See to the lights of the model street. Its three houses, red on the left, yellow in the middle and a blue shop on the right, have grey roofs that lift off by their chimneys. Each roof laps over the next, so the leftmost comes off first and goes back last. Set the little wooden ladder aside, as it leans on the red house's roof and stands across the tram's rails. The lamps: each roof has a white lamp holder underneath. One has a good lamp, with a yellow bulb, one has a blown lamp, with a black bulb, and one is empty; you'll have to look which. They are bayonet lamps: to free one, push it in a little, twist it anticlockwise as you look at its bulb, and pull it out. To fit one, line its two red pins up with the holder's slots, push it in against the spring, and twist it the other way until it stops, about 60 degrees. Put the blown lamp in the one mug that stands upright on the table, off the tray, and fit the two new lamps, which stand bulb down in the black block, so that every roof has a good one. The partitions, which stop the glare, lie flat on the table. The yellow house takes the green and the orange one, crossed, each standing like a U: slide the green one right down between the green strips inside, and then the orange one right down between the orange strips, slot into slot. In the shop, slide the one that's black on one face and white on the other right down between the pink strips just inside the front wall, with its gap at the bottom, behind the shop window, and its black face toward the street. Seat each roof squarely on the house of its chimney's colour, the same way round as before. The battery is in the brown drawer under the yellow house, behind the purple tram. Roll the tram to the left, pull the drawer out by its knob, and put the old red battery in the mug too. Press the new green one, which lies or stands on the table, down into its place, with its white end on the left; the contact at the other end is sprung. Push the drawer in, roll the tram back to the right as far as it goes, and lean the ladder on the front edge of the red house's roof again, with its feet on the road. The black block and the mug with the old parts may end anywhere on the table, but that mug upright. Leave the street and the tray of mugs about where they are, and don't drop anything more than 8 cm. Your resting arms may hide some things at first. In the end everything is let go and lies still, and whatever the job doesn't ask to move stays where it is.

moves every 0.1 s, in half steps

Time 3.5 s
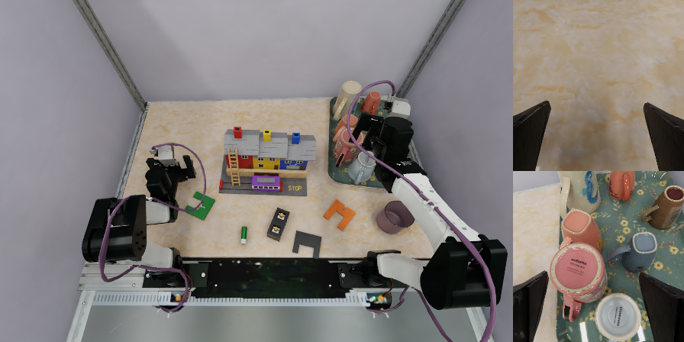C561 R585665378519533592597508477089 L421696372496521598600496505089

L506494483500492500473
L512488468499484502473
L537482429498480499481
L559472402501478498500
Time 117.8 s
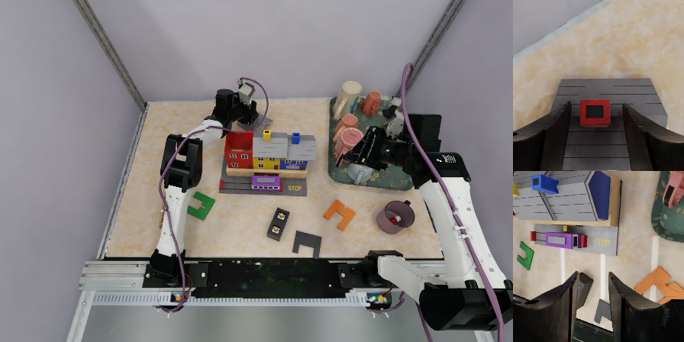C561 R560657348460563566584554499028 L490702435560537571577496436049

L500508500
L500480500504500499500
L499450502509500498500
L499416502514498495500
L498382501520498495500
L495350497518490494500
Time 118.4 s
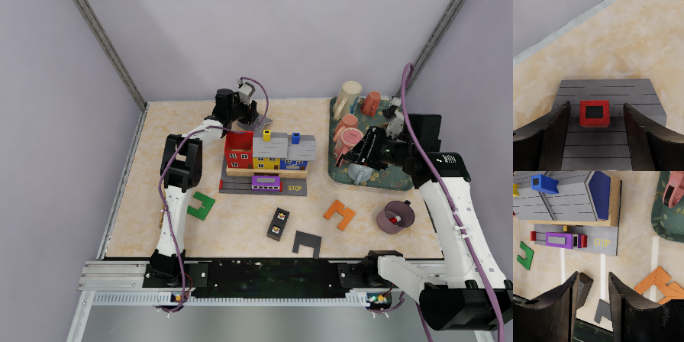C561 R560657348460563566584554499028 L490701435560537571577497436050

L494322492516482496500
L517302465502470494500
L545298439487458495500
L565302407481452495500
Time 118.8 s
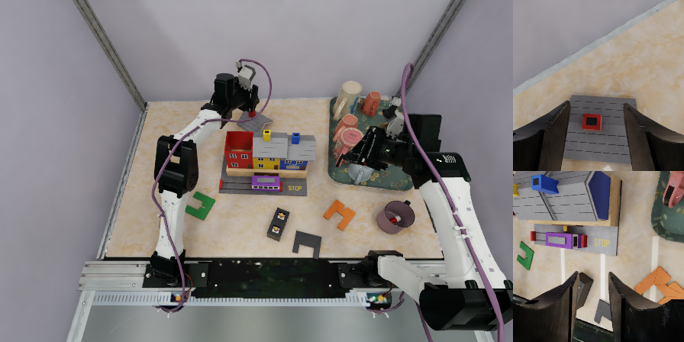C561 R560657348460563566584554499028 L493677433553535577583498444050

L567312383478448496500
L538336361480442497500
L506354355482436497500
L477398341485430500500
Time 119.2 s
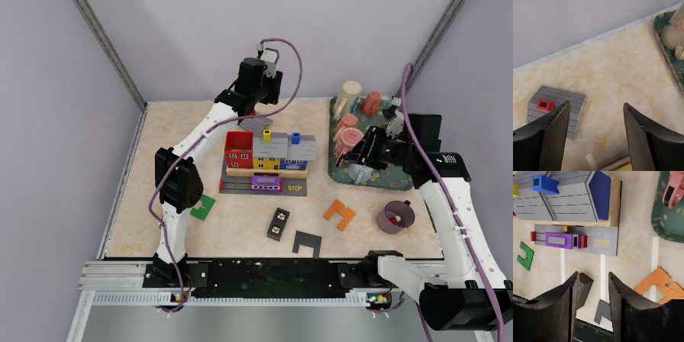C561 R560657348460563566584554499028 L508653413540540583591494459050

L465424332491426502500
L459448324503428497500
L454466325513430491500
L442508340517440490500
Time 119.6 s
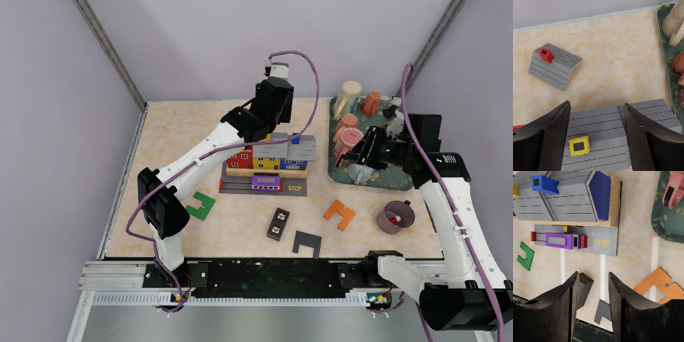C561 R560657348460563567584554499028 L510647384519541589598496481050

L435530359521448489500
L434562429517462498500
L442578491511472507500
L464564526505482505500
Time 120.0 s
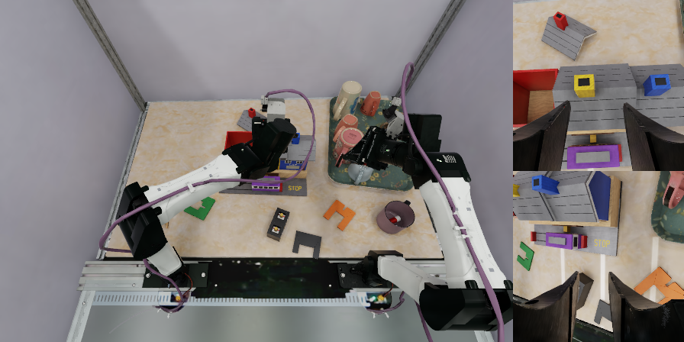C561 R560657348460563567584554499028 L505658371509539592600499491050

L476558529499490504500
L483528516499494502500
L484502504502496501500
L483496502
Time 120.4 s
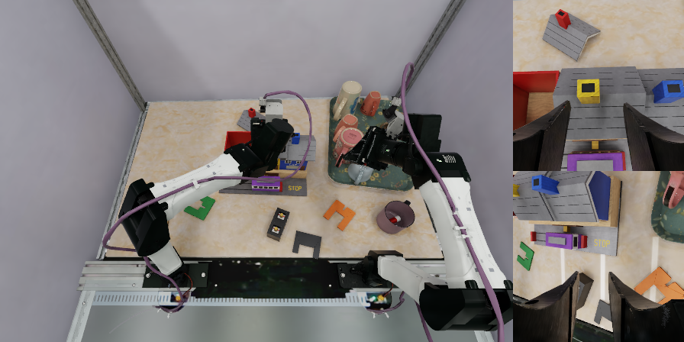C561 R560657348460563566584554499028 L504661373508539592600499492050

L481496501502494501500
L481496501502494501500
L481496501502494501500
L481496501502492501500
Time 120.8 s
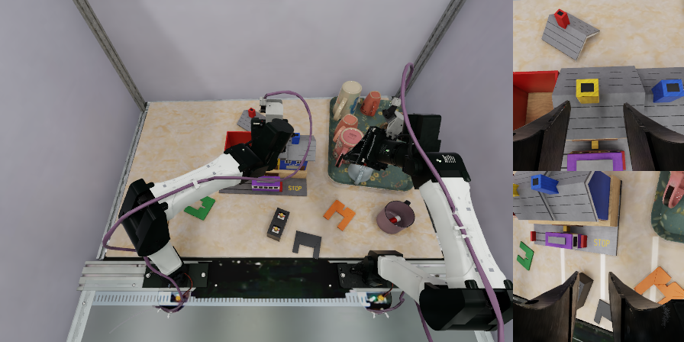C561 R560657348460563566584554499028 L504661373508539592600499491050

L481496501502492501500
L479494501502492501500
L479494501502492501500
L481494501502492501500
L479494501502492501500
L479494501502492501500
L481494501502492501500
L479494501502492501500
L479494501502492501500
L479496501502492501500
L479494501502492501500
L479494501502492501500
L481494501502492501500
L486504513505494497500
L493514525508494494500
L493528535507494496500
L490548539504494499500
L487564534501494504500
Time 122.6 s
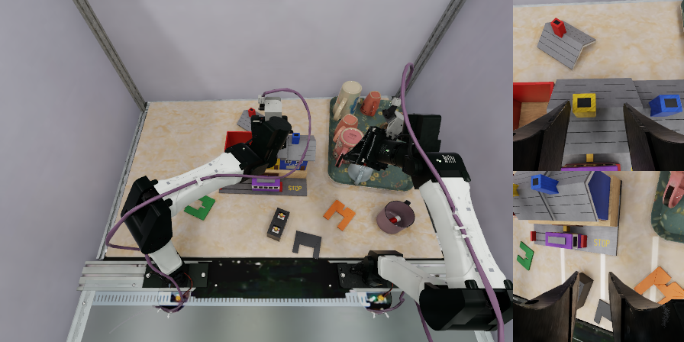C561 R560657348460563566584554499028 L505662378509536593600496492050

L484564529498494506500
L482550520499494504500
L481540516499494504500
L480528507498494506500
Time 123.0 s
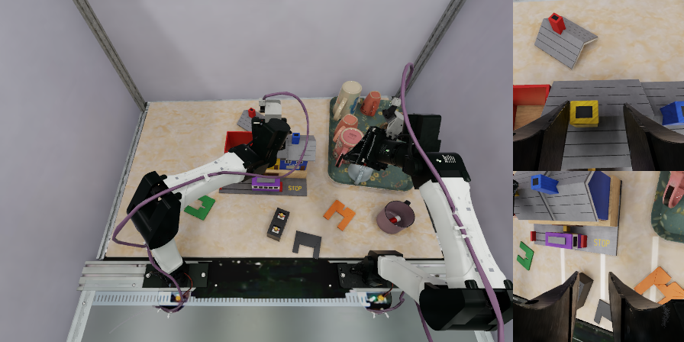C561 R560657348460563566584554499028 L505668381509537592600497492050

L477518500498494506500
L478518498498494506500
L478518498498492506500
L478518498498492506500
L478518498498492506500
L478518498498492506500
L478518498498492506500
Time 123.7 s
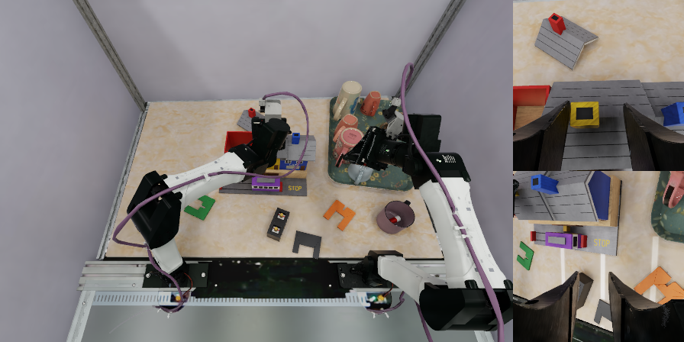C561 R560657348460563566584554499028 L505668381509537592600497492050

L480516499498492506500
L482512499499494504500
L487504501
L487504501
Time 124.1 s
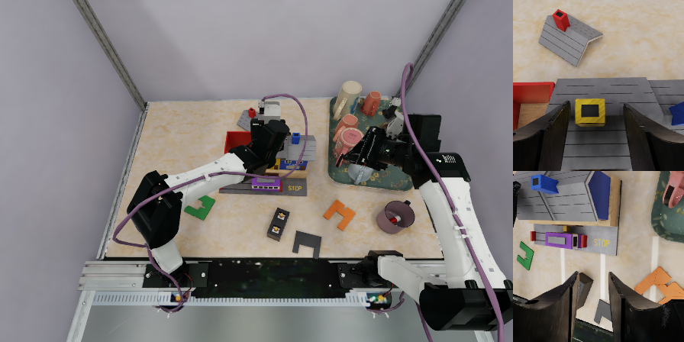C561 R560657348460563566584554499028 L503670381507538592600499493050

L490504499
L490504499
L490504499
L490504499
L490504499
L492504500
L492502498
